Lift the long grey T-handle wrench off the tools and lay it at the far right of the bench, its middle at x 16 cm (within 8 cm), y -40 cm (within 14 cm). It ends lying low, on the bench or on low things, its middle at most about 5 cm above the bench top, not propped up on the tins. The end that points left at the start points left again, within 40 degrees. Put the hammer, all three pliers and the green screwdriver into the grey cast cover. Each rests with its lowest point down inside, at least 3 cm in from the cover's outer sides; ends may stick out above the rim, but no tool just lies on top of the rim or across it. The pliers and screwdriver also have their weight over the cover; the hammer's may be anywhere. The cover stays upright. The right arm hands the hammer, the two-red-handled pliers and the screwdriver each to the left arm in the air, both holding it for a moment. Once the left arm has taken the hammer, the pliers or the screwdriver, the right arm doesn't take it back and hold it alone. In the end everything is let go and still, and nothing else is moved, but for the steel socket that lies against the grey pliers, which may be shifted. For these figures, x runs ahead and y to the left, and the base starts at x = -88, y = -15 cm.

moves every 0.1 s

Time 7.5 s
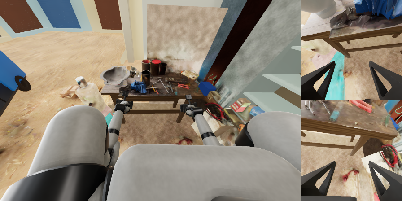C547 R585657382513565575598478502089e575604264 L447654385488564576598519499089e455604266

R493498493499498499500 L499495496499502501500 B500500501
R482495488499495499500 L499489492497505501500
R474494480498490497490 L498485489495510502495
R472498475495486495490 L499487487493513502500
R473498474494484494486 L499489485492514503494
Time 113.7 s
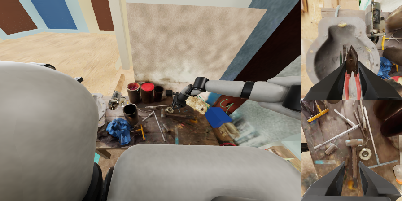C546 R545627352469595501516504599036e603536288 L398612348505596527600494502031e414524266

R512517504503499488500 L487539494491494508490
R510516503502500491500 L493530499496497504490
R509515502501500494500 L494522502498499503490
R507509502501500496500 L495510503
R506509500 L495509502
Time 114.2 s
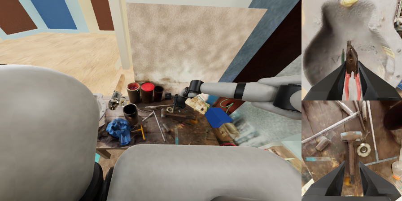C546 R548632354479598504514499599036e600538290 L395625346499598519600500507031e416532272

R505510499 L496510501
R506511499 L495511502
R505510499 L497510501
R504509499 L498509501
R503508499e502508498 L498509501
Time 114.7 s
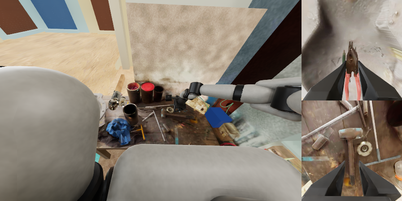C546 R550635354481598504515499599036e600539290 L393629346498598518600501507031e416535273

R503508499 L497507502
R504508498 L497507502
R503503500 L498505501
R502501500 L499502501
hold
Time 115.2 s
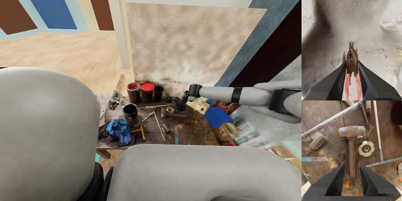C546 R551638353481598503515500599036e600541290 L393631346498598518600501507031e416536274

L498500501
R502500501
R502500501
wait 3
L500501500
L500502500
L500504500
L500504500
L501505500
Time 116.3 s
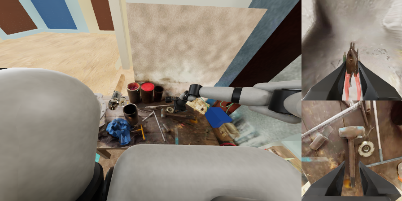C546 R551638353481598503515500599036e600541290 L392632346497598519600501507031e416537274

L501504500
L501505500
L501505500
L501505501
L502505500
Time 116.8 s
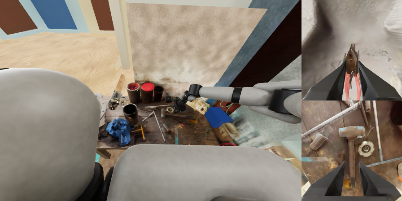C546 R551638353481598503515500599036e600541290 L391633347497598520600502507031e416538275

L502505500
L502506499
L503507499
L503507499
L503508498
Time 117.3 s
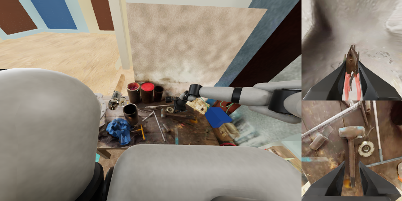C546 R551638353481598503515500599036e600541290 L391634348497598520600502507031e417538275

L503508498
L503508498
L500500500500500500490
L500500500
hold
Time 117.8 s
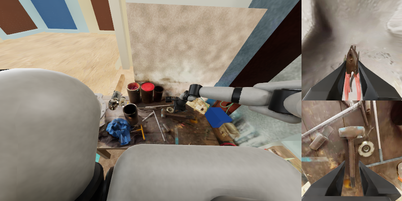C546 R551638353481598503515500599036e600541290 L391634348497598521600502507031e417539275

L501502499
L501500499500500500515
L501498499500500500515
L501499499500500500514
L500501498
L501501498
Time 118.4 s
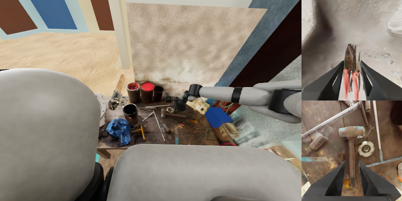C546 R551638353481598503515500599036e600541290 L391634348497598521600502508043e417539275

L501501498
L501502497
L501502498
hold
hold
R500508499
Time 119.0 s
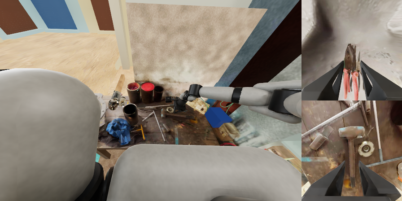C546 R551638353481598503515500599036e600542290 L391634348497598521600501508043e417539275

R501515499
R502521499500499500500
R500521499500498501500
R497518500500498501500
R499511500
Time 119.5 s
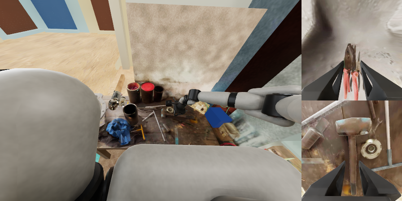C546 R552647352481598501513501599036e599546291 L391634348497598521600501508043e417539275

R498508501
R498508502
R498510502
R498509501
R498507502
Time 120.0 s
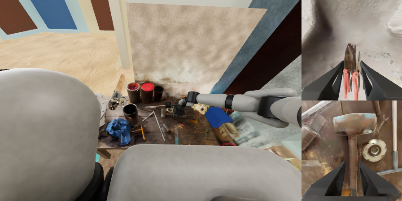C546 R552650352481598501513501599036e598549291 L391634348497598521600501508043e417539275

R498507503
R498507503
R498504502501499500465
R498501502501499500465
R498500501501499500478
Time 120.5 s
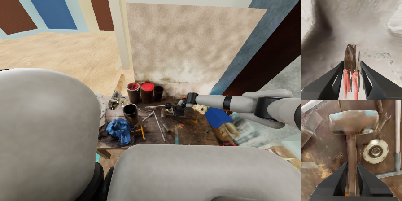C546 R552652352481598502513501599023e598550291 L391634348497598521600501508043e417539275

R498500501501500500478
R498500501501500500478
R498500501
R498500501
hold
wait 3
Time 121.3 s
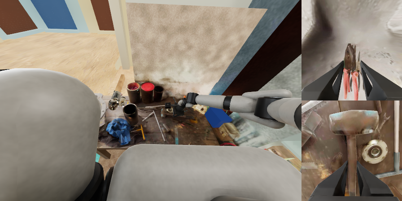C546 R552652353481598502513500599023e598550291 L391634348497598521600501508043e417538275

hold
R500492501 L500489500
R499485501 L500479500
R500471502500500502490 L498462501502501498500
R499460504500500503490 L495450501503501496500
R503455507499502507490 L499450500506503491500
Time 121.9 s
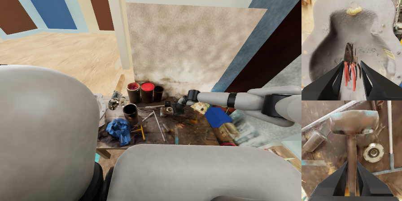C546 R550644351478597501512502599023e600546290 L392621348503597523600496505043e415531271

R500457506497504512490 L503455500509505487500
R496461503496505515490 L510461497510506485500
R494462503497504515490 L512464495510505486500
R490462502497503516490 L519469495509505486500
R488463501496503516490 L522474495509505487500
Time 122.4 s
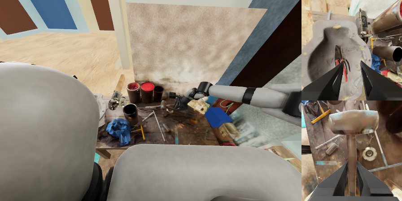C546 R547629350455589496518513597023e606540285 L401604347530588536595471493043e413520260

R487464500496504516490 L527480495509505487500
R485465498496504516490 L528483494509505487500
R483466497496503517490 L529486494509506486500
R482467497497503517490 L530487494509505486500
R481467496497503517490 L531489494509505487500
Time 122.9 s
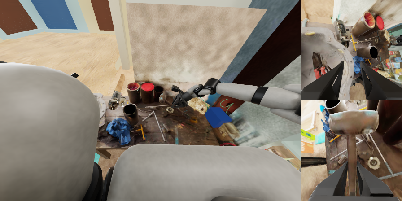C546 R539617348433574494521526594023e609539281 L417597345554571545584451477043e414514253

R480467496496503516490 L532491493508505487500
R480466497497503516490 L531491494508506487500
R479465497497503517490e507504493 L531491493509506486500
R478466496497503517490e507506493 L531492493509505486500
R478469495497503517490 L531493491508505486500
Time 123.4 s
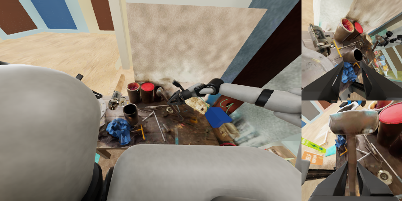C546 R529605345416554494519539590023e612541278 L434592342573548548567437461043e414513250

R478472494497503517490 L532492493508506487500
R477471496497503517490 L532492493508506487500
R476471496497503517490 L532492493508506486500
R475472494498503517490 L533493493508506486500
R474474493498503517490 L533493494508505486500
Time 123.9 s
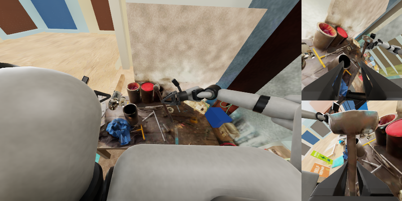C546 R519598341405531498514550585023e613545277 L449588339586523546548431445043e414515250

R474475493497503517490 L536493494508506485500
R473477493497503517490 L536494495508507485500
R470478492497502517490 L536494495509507486500
R468479489497502518490 L536494496509506486500
R468480488497502518490 L536494497508506485500
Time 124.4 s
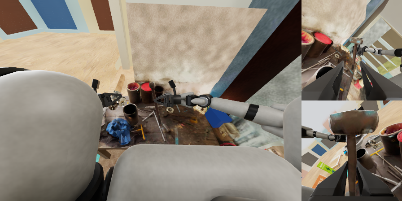C546 R507593338400509504508558581023e612553276 L467584337592494538524432431043e413522254

R471482489497502517490 L534495499507506486500
R474483491498501515490 L529496499506506488500
R479483493499501513490 L524497500506505491500
R486484496500500509490 L513498500503502495500
R488484496501500507490e497511499 L511497501502501497500
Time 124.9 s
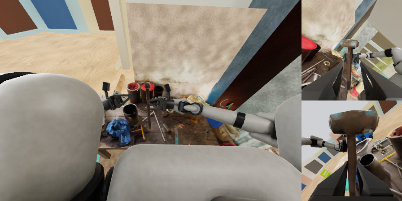C546 R498592335400494508502563578023e609562276 L478583337593478531509435425043e412530260

R489484497501500506490e496510500 L510497502502501497500
R488483496502499506490 L510498501502502497500
R490483497502499506490 L510498501502502498500
R490483497503499506490 L508498502
R490484497502499506490 L509498502502501498500
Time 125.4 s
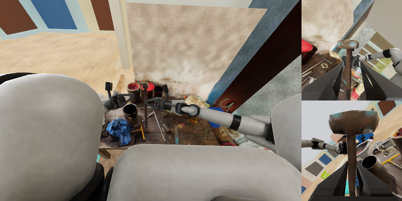C546 R494592334401491509501564577023e608565276 L482582337592474529506436423043e412532261

R490484496502499505490 L510498501e498510501
R491485497502499505490 L509498501
R494485497502498505490 L504502498
R495485498503498504490 L499504498
R497486498503499504490 L498504498
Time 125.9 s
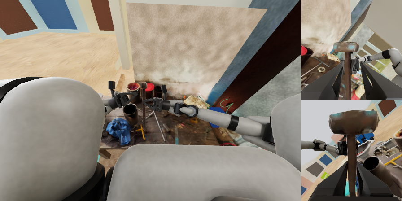C546 R493591334401489509500564577023e607566276 L486580338591470527503438422043e412535262

R497486498503499504490 L499503499
R497486498502499504490 L499503499
R497487498502498503490 L499503499
R498488498502498503490 L499503499
R499491500 L499502500
